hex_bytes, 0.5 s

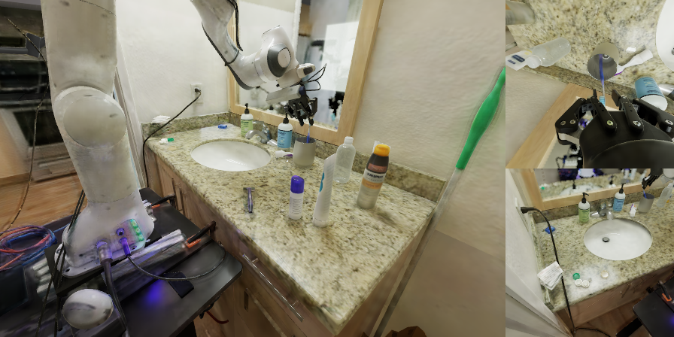R 217 212 840, 46 88 11, -69 28 66, 41. Camera 383, 1 45 89, 100 -1 0

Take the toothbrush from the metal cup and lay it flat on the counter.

81B81296E8038038088B7
